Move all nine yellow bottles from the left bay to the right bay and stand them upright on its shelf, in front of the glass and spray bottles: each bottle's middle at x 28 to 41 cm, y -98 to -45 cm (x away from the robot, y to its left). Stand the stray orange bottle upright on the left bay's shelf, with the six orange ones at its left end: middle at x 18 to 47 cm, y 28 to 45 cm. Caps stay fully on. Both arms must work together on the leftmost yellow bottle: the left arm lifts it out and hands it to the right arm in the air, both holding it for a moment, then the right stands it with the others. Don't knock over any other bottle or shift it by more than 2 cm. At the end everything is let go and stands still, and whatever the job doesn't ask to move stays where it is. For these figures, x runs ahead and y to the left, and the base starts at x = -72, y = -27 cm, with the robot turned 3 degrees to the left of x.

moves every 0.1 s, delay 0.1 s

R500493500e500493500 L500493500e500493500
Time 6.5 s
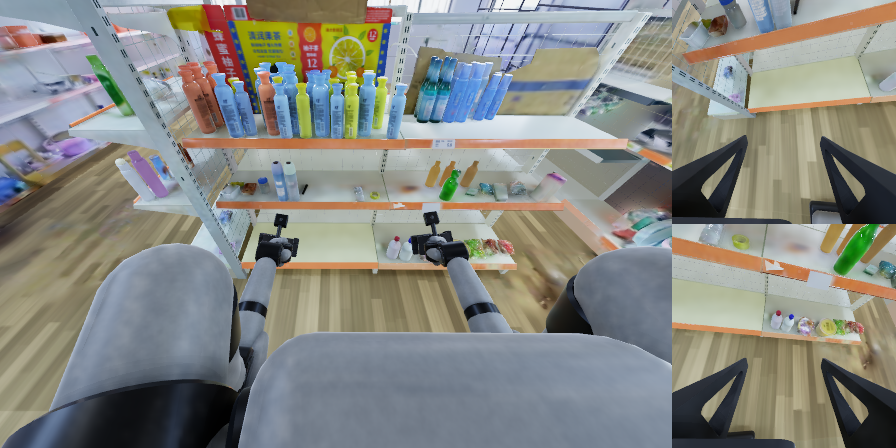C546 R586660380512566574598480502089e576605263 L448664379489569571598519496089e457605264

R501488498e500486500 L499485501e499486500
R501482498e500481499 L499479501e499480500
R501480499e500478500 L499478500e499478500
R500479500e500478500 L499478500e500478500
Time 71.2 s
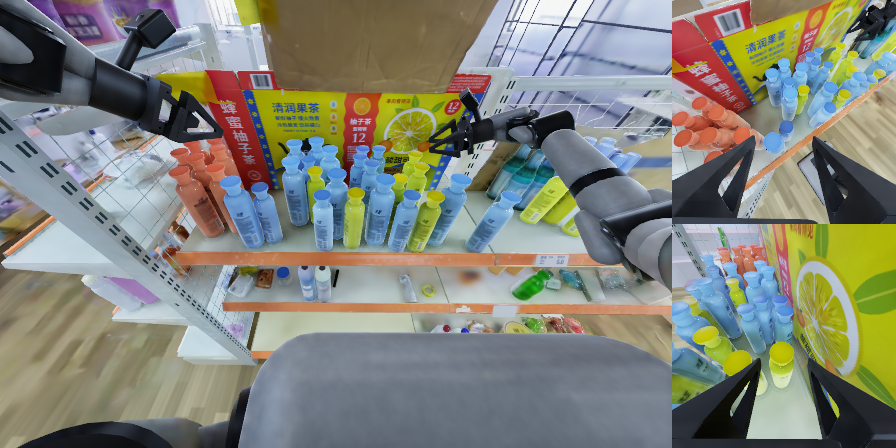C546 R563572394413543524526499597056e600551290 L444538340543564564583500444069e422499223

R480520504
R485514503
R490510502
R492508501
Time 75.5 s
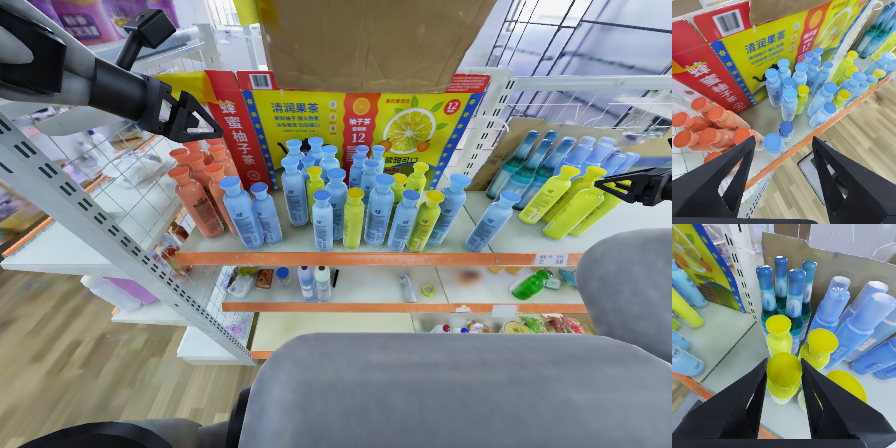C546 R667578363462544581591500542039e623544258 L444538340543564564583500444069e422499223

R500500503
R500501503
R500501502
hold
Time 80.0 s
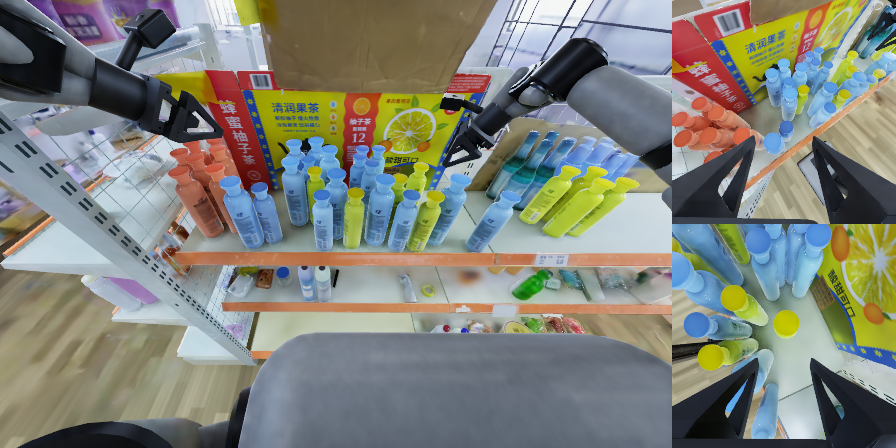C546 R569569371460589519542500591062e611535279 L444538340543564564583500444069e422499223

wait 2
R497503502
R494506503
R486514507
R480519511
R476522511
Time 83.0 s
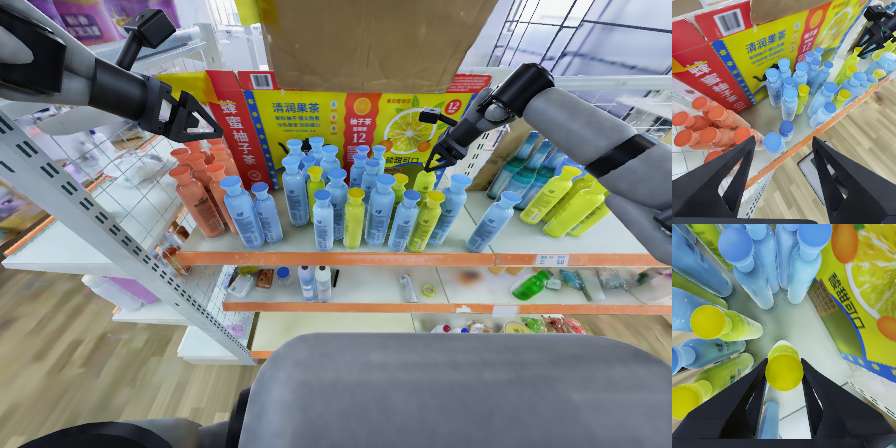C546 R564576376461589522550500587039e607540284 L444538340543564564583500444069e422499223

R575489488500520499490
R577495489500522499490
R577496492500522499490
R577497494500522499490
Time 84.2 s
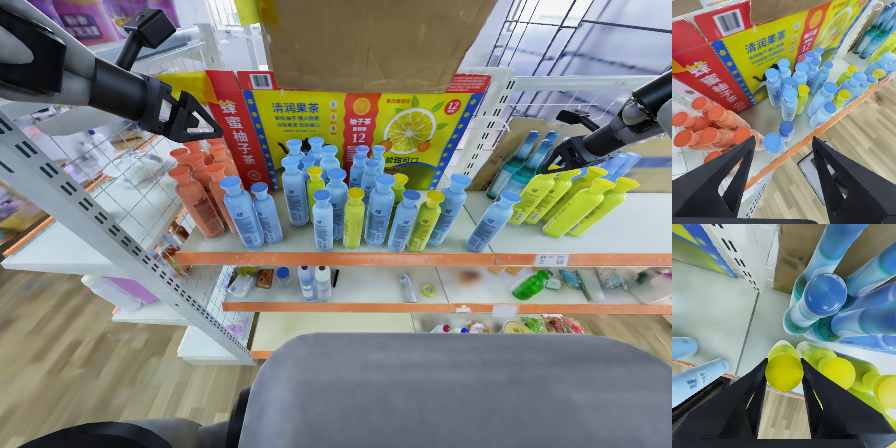C546 R643579375488591541596500528039e613537277 L444538340543564564583500444069e422499223

R499503506
R499501505
R499501504
R499499503
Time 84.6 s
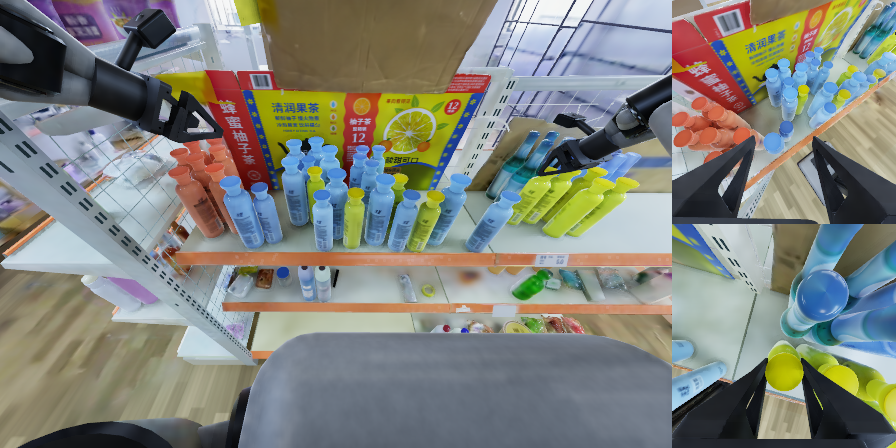C546 R643581376487590542596501528039e612538279 L444538340543564564583500444069e422499223

R499498503
R500499502
R499498502
R499498502
R499499502
R499499502
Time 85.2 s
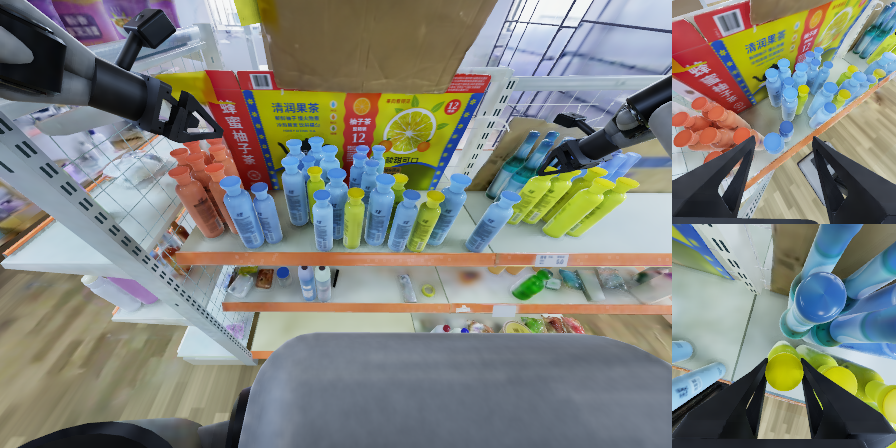C546 R643581377487590542596500529039e612538279 L444538340543564564583500444069e422499223

R499498501
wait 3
R500499500500500500520
R500499500500500500520
R500499500500500500518
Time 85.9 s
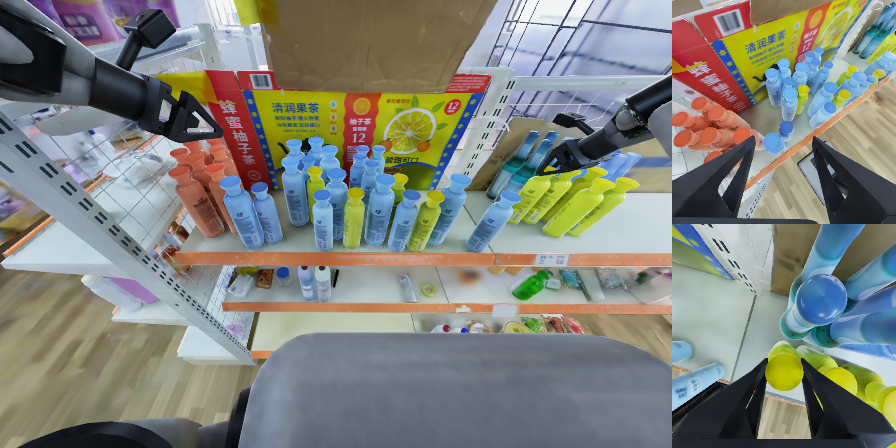C546 R643581377487590542596500529046e612538279 L444538340543564564583500444069e422499223

hold
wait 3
R500493500
R500488501
R495479500500498500500
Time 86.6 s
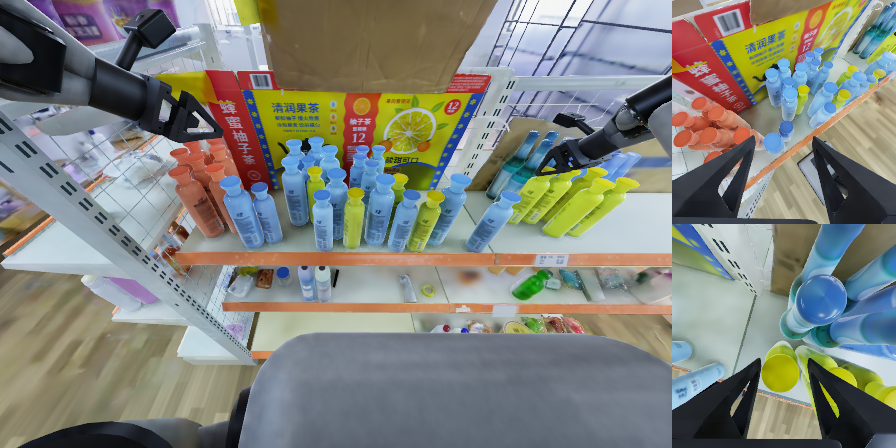C546 R643581377488590543596500529056e612538279 L444538340543564564583500444069e422499223

R490470499500496501500
R479468496499491500500
R473467493499487500500
R455471489498480499500
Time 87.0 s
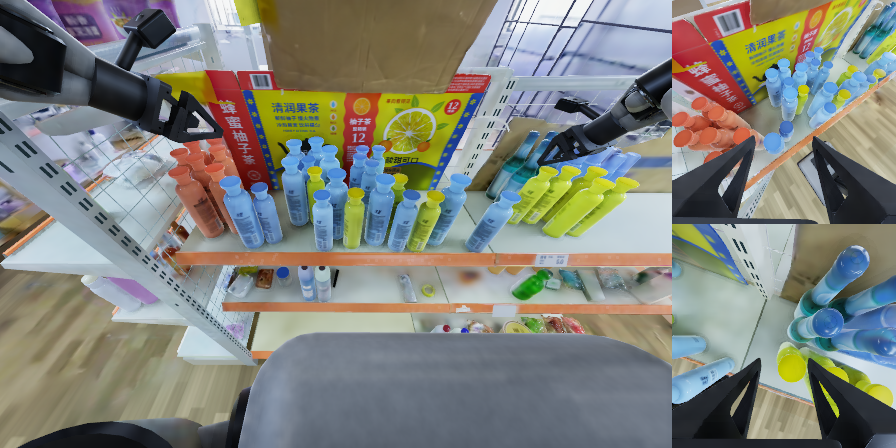C546 R637571377484590541593499538056e613533278 L444538340543564564583500444069e422499223

R443477486498475500500
R434482484498472500500
R434487482498472499500
R432493482498472499500
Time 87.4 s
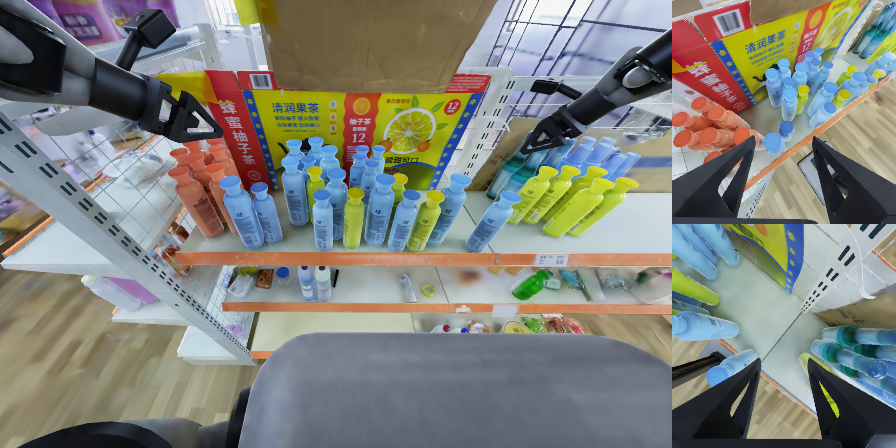C546 R610561371471591531570499571056e616527272 L444538340543564564583500444069e422499223

R430495482499472500500
R430498482499472500500
R430499482499473500500
R431504484499476501500
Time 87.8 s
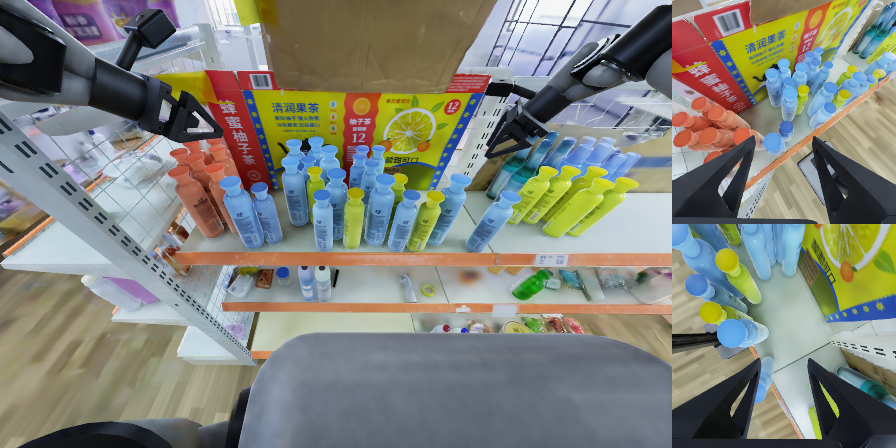C546 R582561364463591517539499592056e616526271 L444538340543564564583500444069e422499223

R431507487499477501500e491500514
R444512492499484501500e490501515
R456512497500491501500
R472509502501496500500
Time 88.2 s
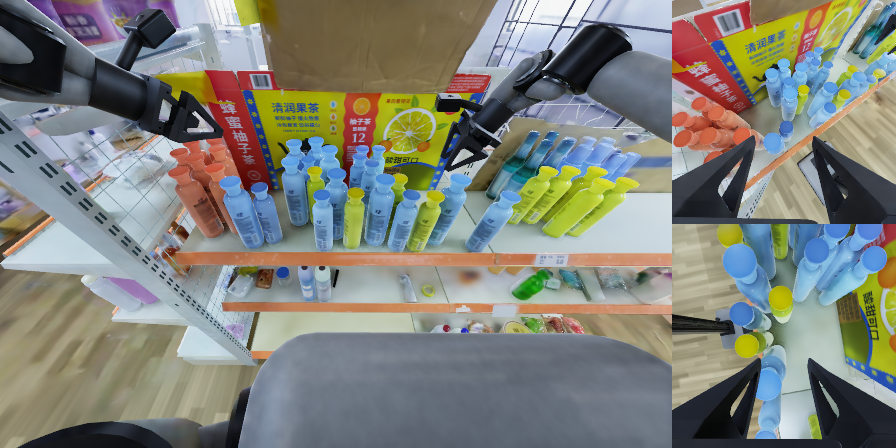C546 R561566360459591506517501599056e613527275 L444538340543564564583500444069e422499223

R480510501
R489507501
R494504501
R498502500
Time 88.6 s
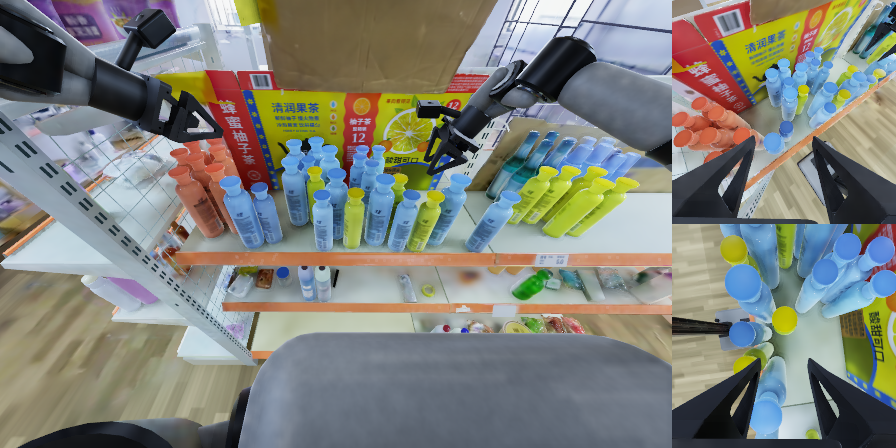C546 R554569361458591505513500599056e611530278 L444538340543564564583500444069e422499223

Re499494499
Re500494499
R501498500
R502497502
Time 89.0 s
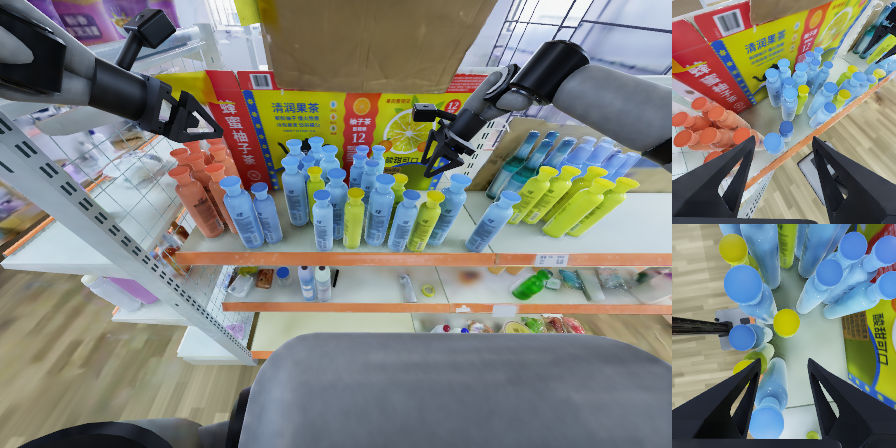C546 R552570360459591505513500599056e611529278 L444538340543564564583500444069e422499223

R502498501
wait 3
R497502501
R494505501
R485513503
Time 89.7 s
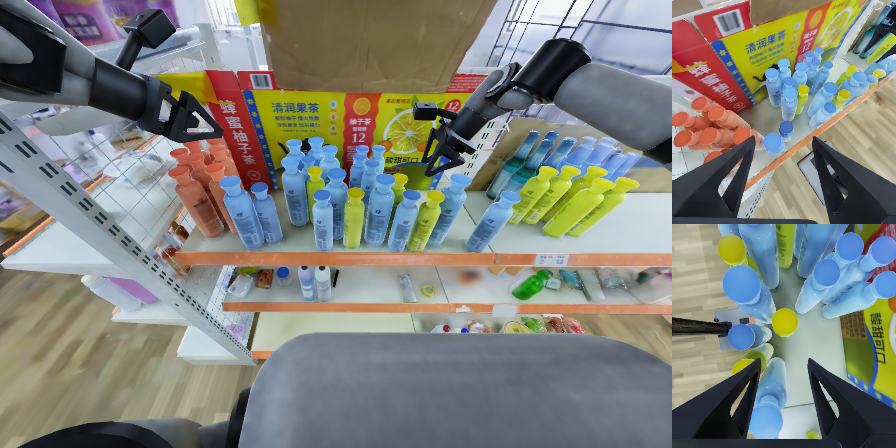C546 R552570361459591506514500599056e611529279 L444538340543564564583500444069e422499223

R476521504
R472522504
R473522503
R481517503
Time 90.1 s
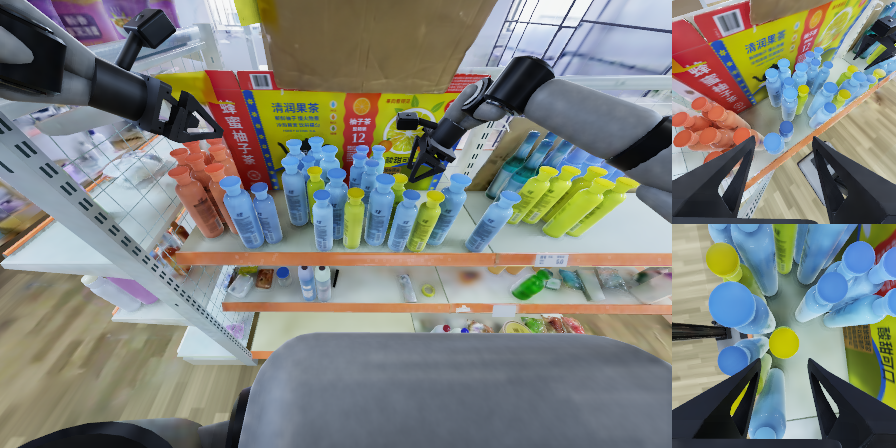C546 R544576362459591506513499599056e608533283 L444538340543564564583500444069e422499223

R486513502
R492508502
R494506501
R497505501500500500460
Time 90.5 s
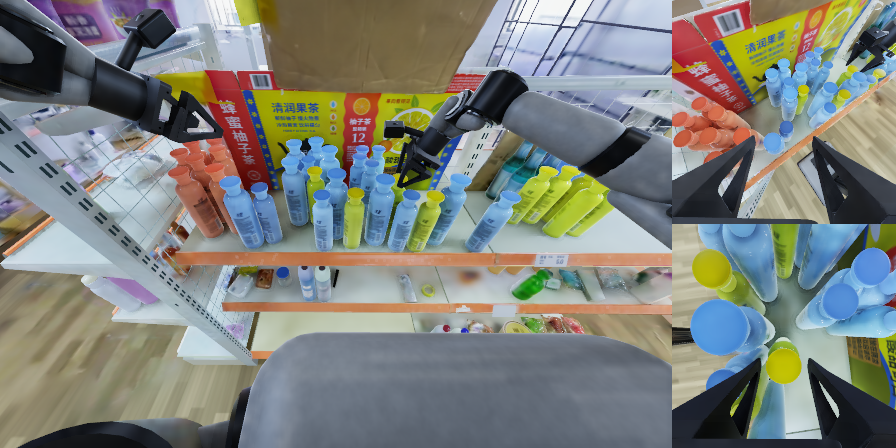C546 R539579363458591506513499599056e605536285 L444538340543564564583500444069e422499223

R499503501500500500460
R500503500500500500460
R500502500500501500462
R500503500500501500462
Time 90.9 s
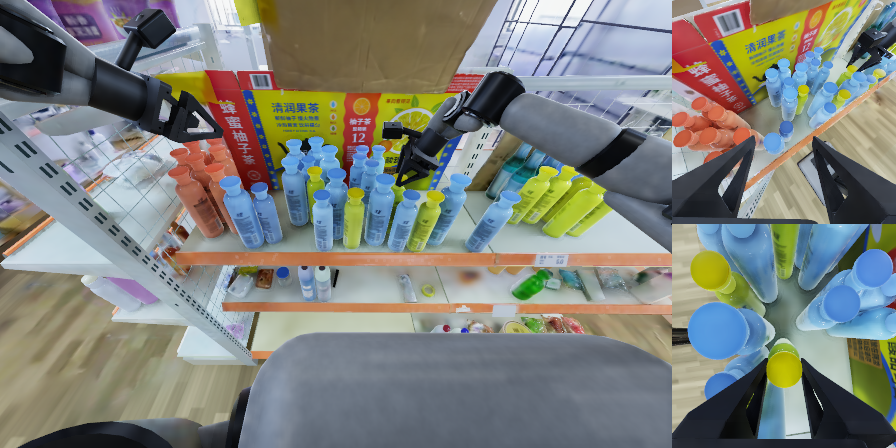C546 R539580363458591506513499599039e605536286 L444538340543564564583500444069e422499223

R500503500500500500462
R500502500
R500502500
R500502499
R500502500
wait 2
R501502499
R501502499
R502497500
R503492501499501500490
R515484505499505500490
R527478509500508501490
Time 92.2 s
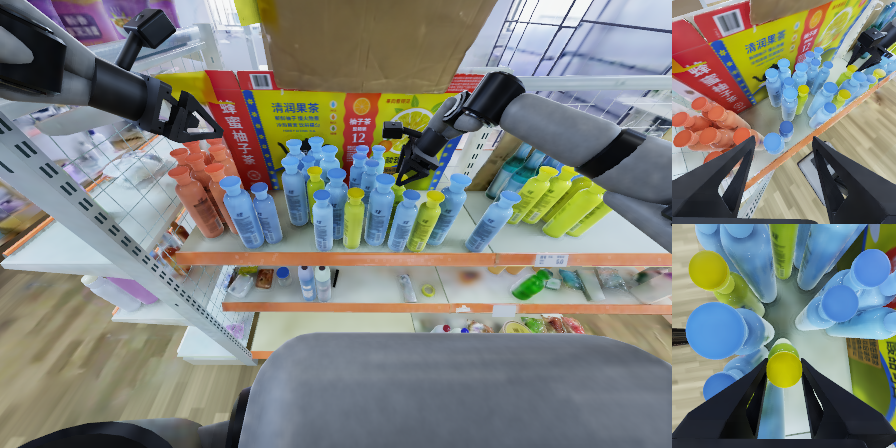C546 R540580364459591506515500599039e606536285 L444538340543564564583500444069e422499223

R546474515501512501490
R558473518501515501490
R569478513500518500490
R572479508500519500490
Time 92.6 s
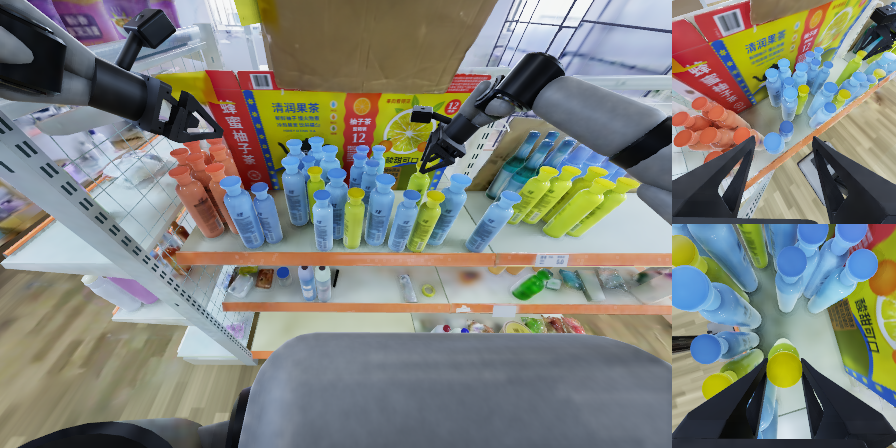C546 R558573370460590514532499595039e609533282 L444538340543564564583500444069e422499223

R575483501499520499490
R576486496499521499490
R575489488499521499490
R576490485500521498490
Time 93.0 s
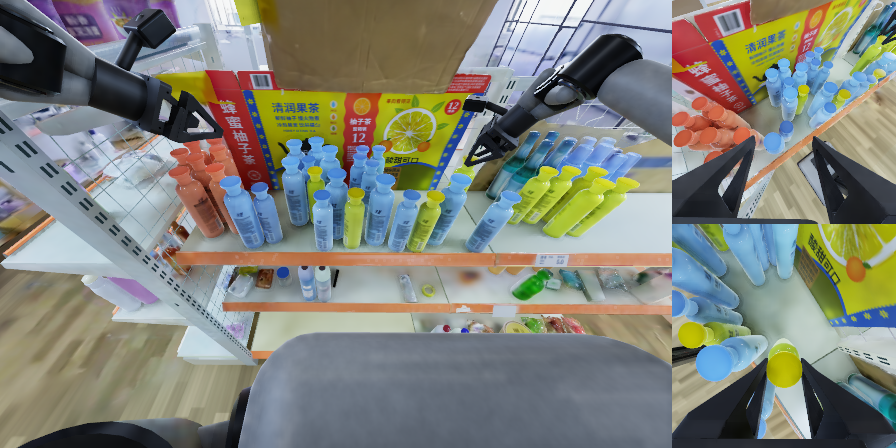C546 R586570370465591522556501583039e614528274 L444538340543564564583500444069e422499223

R577494481499521497490
R576496480498521497490
R574498480499521498490
R573499482500521499490
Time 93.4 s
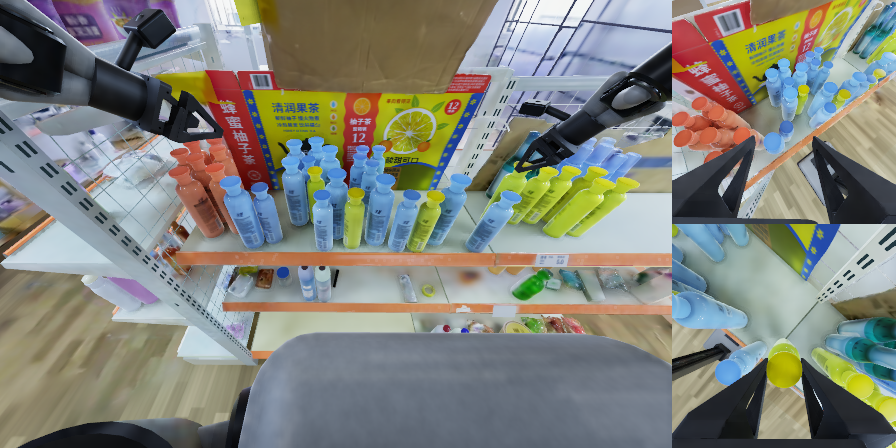C546 R619571363477593529579501561039e619524265 L444538340543564564583500444069e422499223

R572503489501520500490
R569506496502520501490
R551508505504515501490
R535509512505511501490
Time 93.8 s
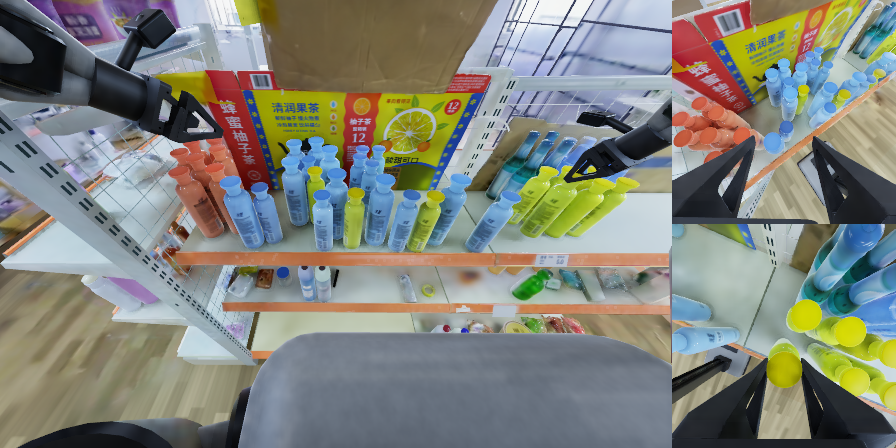C546 R645575359485593534593501538039e620525263 L444538340543564564583500444069e422499223

R517509512505505501490
R507507510504502501490
R502504505
R500502505
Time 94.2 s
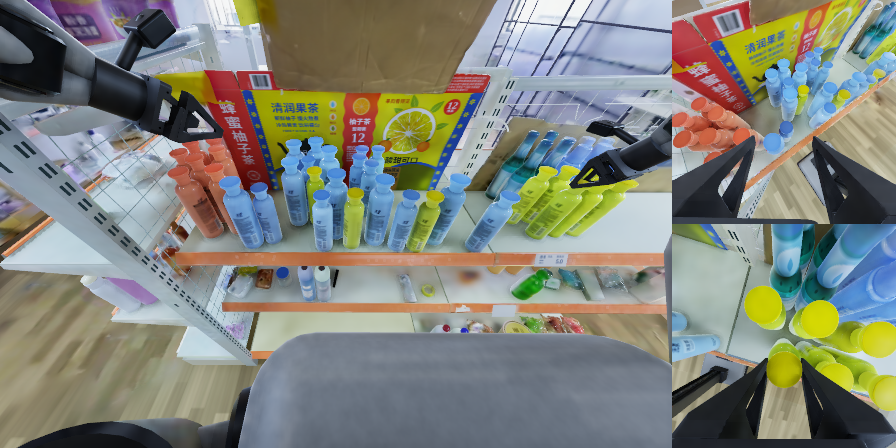C546 R653580361488592538595500530039e619530267 L444538340543564564583500444069e422499223

R498499504
R498500503
R498500503
R498499503
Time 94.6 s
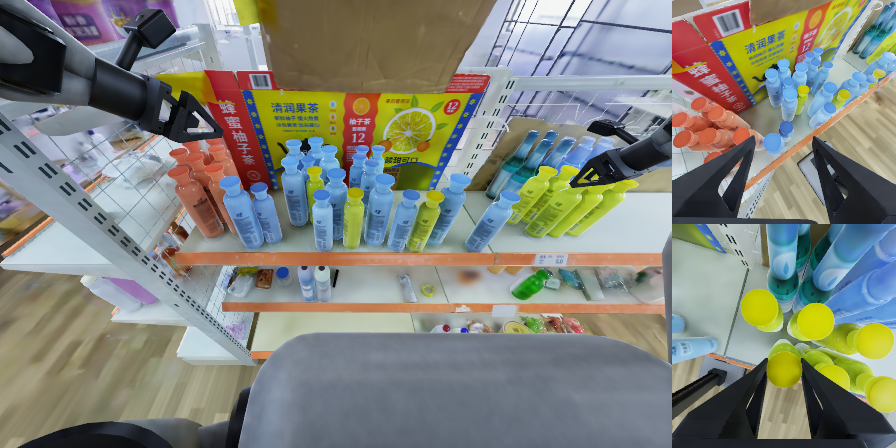C546 R653580362488591540595499530039e619530267 L444538340543564564583500444069e422499223

R498499502
R497499502
R497498502
R498499502
R498499502
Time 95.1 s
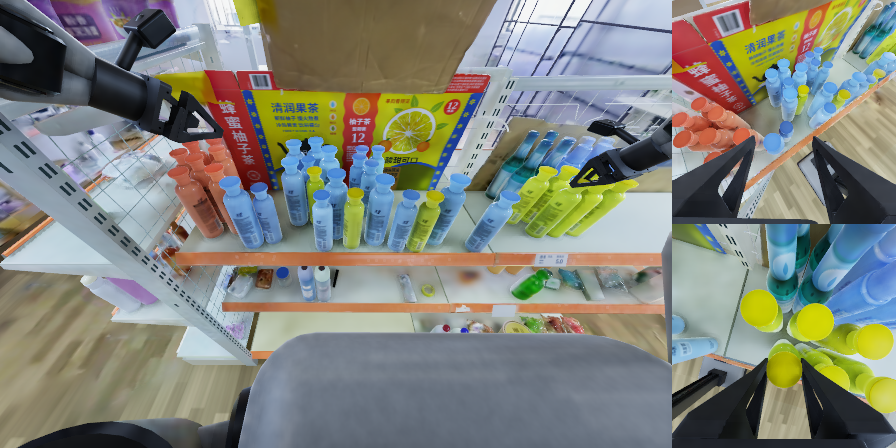C546 R653580362488591540595499530039e619530267 L444538340543564564583500444069e422499223

R498499502
R498499501
R498499501
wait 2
R499499500500500500519
R499499500500500500519
R500499500500500500518
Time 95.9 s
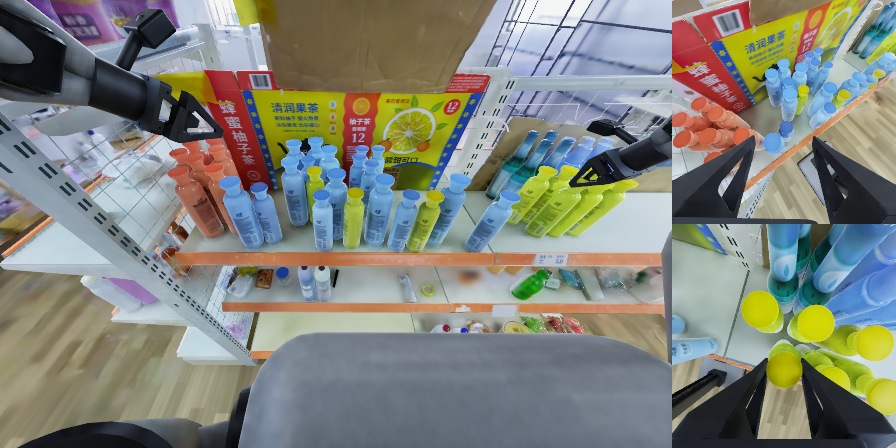C546 R653580363487591540595500530046e619530267 L444538340543564564583500444069e422499223

R501497500500500500505
R501496500
R500497500
hold
R501494502
R500489505
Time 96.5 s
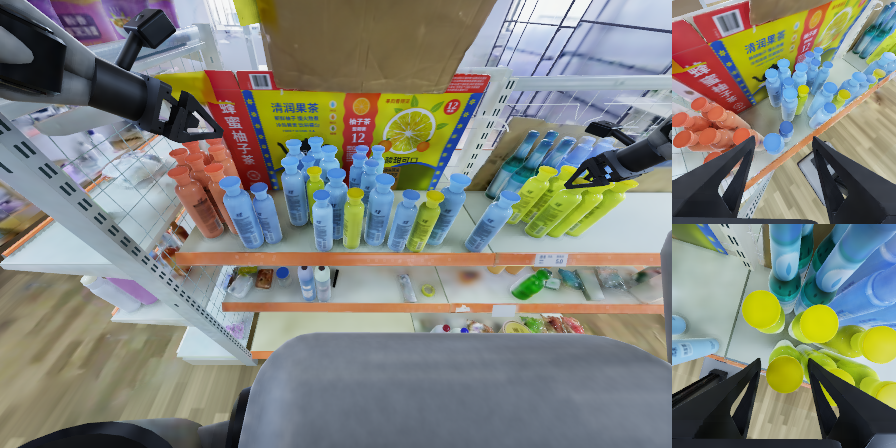C546 R653581363487591540595500530056e619530267 L444538340543564564583500444069e422499223

R493480510499497500500
R487473512498495500500
R472470511497490499500
R462471508497486499500
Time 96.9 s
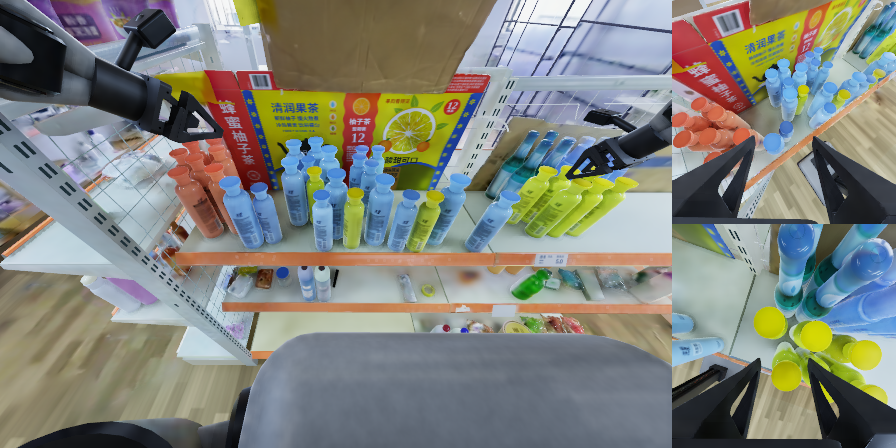C546 R650574366486592537593500536056e617528270 L444538340543564564583500444069e422499223

R446477499495478497500
R437481491493473496500
R430485485493470495500
R432486483495471494500
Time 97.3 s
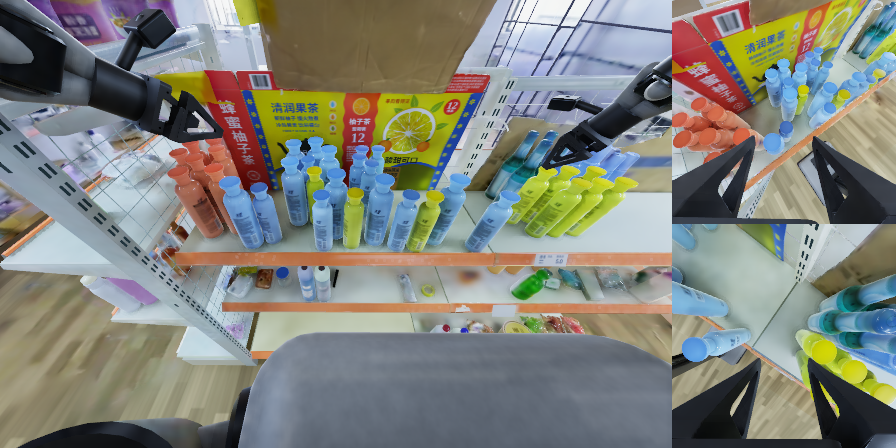C546 R622567364479596521574501568056e616522268 L444538340543564564583500444069e422499223

R431489480496470494500
R431491479497470495500
R432493479497470495500
R432494479498470494500
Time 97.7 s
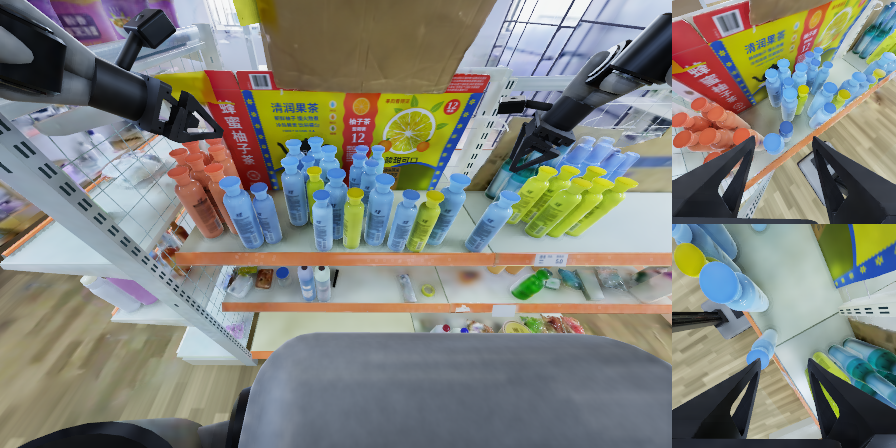C546 R597565357480598510544500590056e616518265 L444538340543564564583500444069e422499223

R435496480498470494500e493489503
R435497481499470494500e491490508
R446498486500475495500
R455500490501479495500
